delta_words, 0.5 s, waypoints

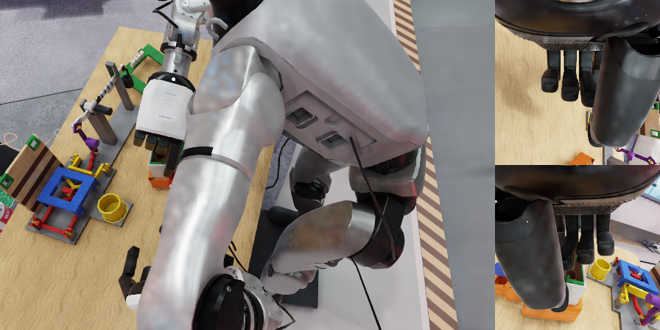R -158 622 378, -18 98 -2, 0 -2 -100, 65, tips 8 69 200, -10 191 197, -14 79 131, -32 79 122, -51 87 115. L -162 601 191, -41 7 91, 79 -48 39, 56, tips -53 -80 191, -71 -188 184, -50 -79 119, -66 -78 108, -83 -83 96. Camera 879, 0 87 49, 100 0 0

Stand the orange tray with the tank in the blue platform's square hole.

R right 1 up 14 near 1 tipaway 0 close 47m500500500r500500500 L right 0 tipaway 0 open 6t500500500i500501500m500500500
